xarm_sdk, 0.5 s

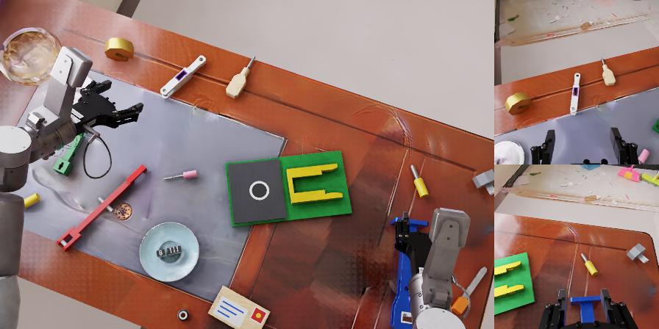R 441 -251 155, 80 12 -59, 17 -99 2, 44. L 467 328 180, 78 -25 -58, -28 -96 3, 70. Camera 149 -37 1093, 29 11 -95, 35 -94 0
right.set_servo_cartesian([441.0, -250.5, 154.9, 177.9, -53.9, 11.3])
right.set_gripper_position(527)
left.set_servo_cartesian([467.4, 328.5, 179.8, 176.8, -54.4, -13.7])
left.set_gripper_position(850)

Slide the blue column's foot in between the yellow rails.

right.set_servo_cartesian([358.6, -284.2, 61.6, 179.8, -48.2, 12.0])
right.set_gripper_position(481)
